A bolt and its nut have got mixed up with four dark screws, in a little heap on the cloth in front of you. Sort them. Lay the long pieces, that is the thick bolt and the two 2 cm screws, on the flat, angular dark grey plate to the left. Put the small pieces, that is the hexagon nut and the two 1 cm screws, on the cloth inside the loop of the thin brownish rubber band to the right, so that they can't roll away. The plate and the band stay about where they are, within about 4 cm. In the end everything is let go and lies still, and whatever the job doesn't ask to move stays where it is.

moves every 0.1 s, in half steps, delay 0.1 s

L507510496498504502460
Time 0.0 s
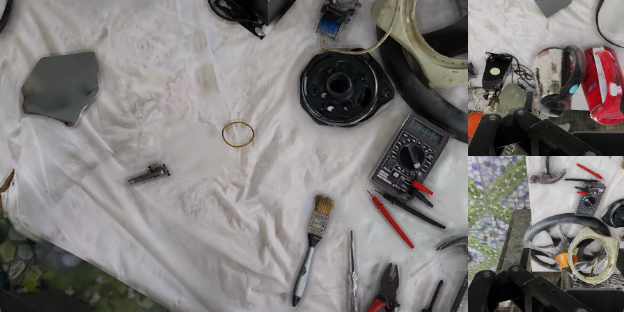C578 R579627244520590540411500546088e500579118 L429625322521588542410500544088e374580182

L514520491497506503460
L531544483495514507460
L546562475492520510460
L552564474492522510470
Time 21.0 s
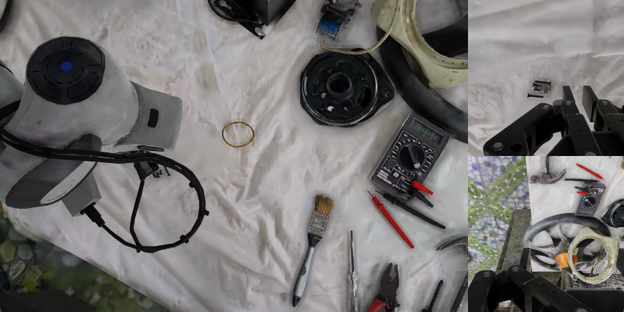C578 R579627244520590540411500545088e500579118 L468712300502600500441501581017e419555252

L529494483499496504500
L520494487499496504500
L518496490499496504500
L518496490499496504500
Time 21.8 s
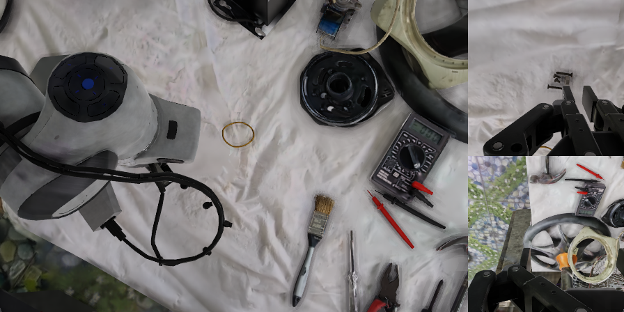C578 R579627244520590540411500545088e500579118 L473711296502600501440501580017e420555251

L510498498499498506500
L508500498
L508500498
L506500499
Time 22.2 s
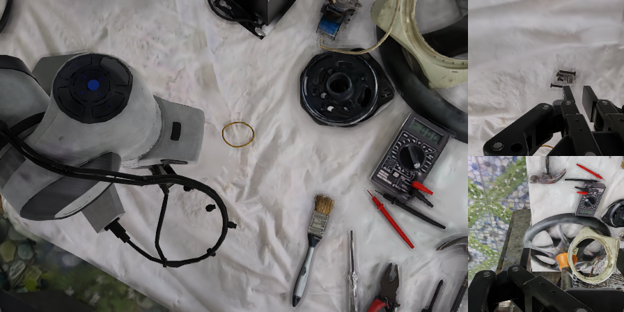C578 R579627244520590540411500545088e500579118 L474711296502600501439501579017e420555250

L506500499
L504500501
hold
L498504502
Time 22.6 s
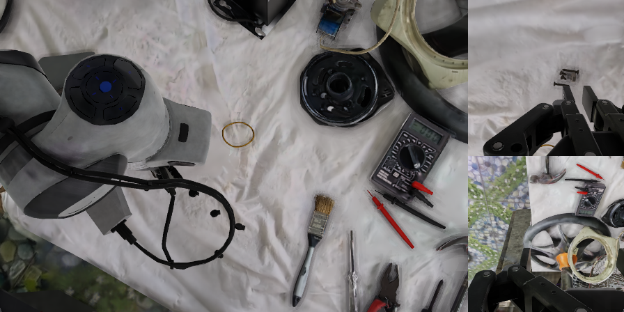C578 R579627244520590540411500545088e500579118 L475710296500600500439500579017e420555250

L497504503
L497504503
hold
hold
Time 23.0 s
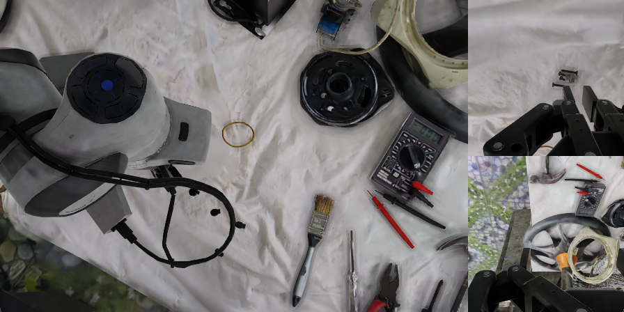C578 R579627244520590540411500545088e500579118 L474711296499600500439499579017e420555251

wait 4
L500506500
L500514500
L502522502
L502526502
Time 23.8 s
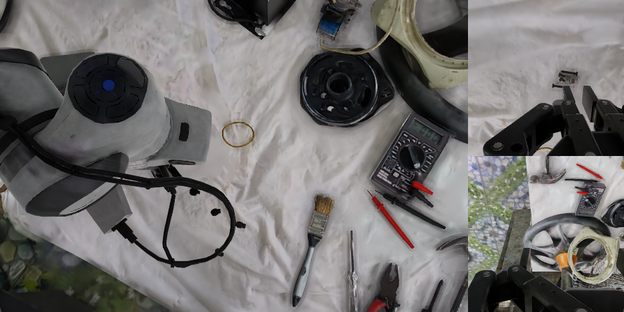C578 R579627244520590540411500545088e500579118 L474712296499600500439499579017e421556252

L505528503
L505528503
L505520503
L505516503
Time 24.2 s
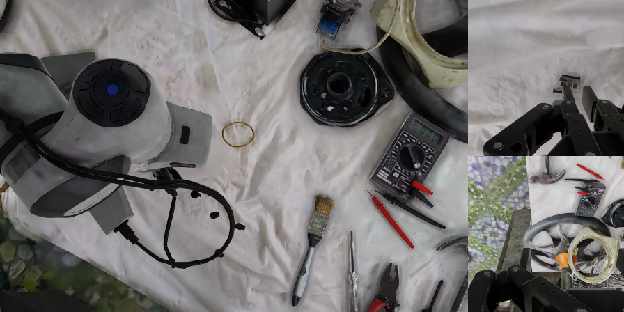C578 R579627244520590540411500545088e500579118 L474715296499600500439500579017e424557254

L505514503
L505514503
L503514503
L503510503
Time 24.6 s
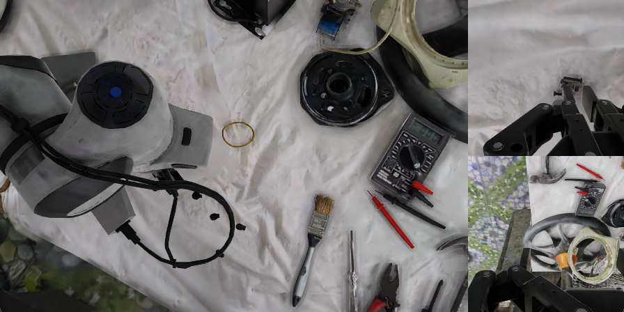C578 R579627244520590540411500545088e500579118 L474717296499600499439500579017e426558255

L503506503
L505502503
L505500503
L503500503
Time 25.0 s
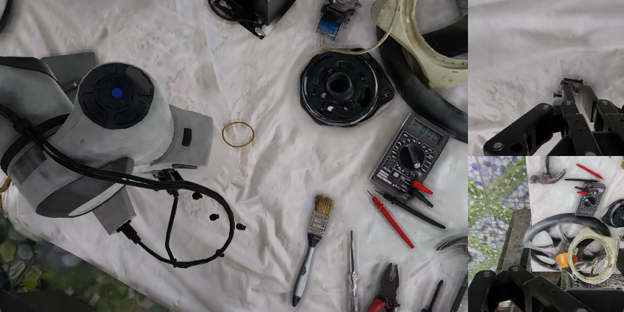C578 R579627244520590540411500545088e500579118 L474718296499600500439500579017e427558256

hold
hold
hold
hold
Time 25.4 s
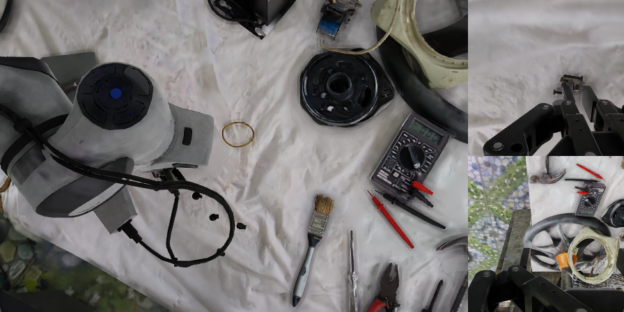C578 R579627244520590540411500545088e500579118 L475718296500600500439500579017e427559256

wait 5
L498502498
hold
L500502498
L500504500
